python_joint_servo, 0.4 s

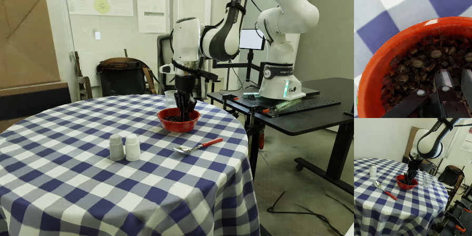R joints 10 26 -3 -134 0 160 3, 511 63 40, 0 -1 -100, -8 100 -1, 18. Camera 851 763 347, -38 -85 -37, -91 41 0
arm.servo_j([0.177, 0.457, -0.052, -2.331, 0.007, 2.792, 0.054])
arm.gripper.move(0.018)

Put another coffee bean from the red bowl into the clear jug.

arm.servo_j([0.171, 0.456, -0.045, -2.339, 0.016, 2.807, 0.046])
arm.gripper.move(0.000)
